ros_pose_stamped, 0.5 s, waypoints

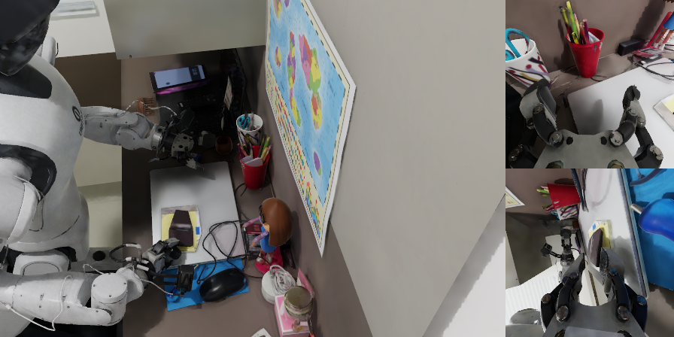R 300 -139 63, 64 71 -31, -21 -23 -95, 24. L 430 143 100, 89 -41 -17, -42 -91 0, 108. Camera 368 -870 1118, 13 67 -73, 98 -18 1
right_pose: {position: {x: 0.3002, y: -0.1387, z: 0.0629}, orientation: {x: -0.755, y: 0.293, z: -0.208, w: 0.549}}
right_gripper: {position: 0.0236}
left_pose: {position: {x: 0.4304, y: 0.1433, z: 0.1000}, orientation: {x: 0.747, y: -0.166, z: 0.629, w: 0.137}}
left_gripper: {position: 0.1079}

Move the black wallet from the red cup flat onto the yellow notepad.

right_pose: {position: {x: 0.2769, y: -0.1648, z: 0.0847}, orientation: {x: -0.756, y: 0.291, z: -0.210, w: 0.547}}
right_gripper: {position: 0.0274}
left_gripper: {position: 0.1082}
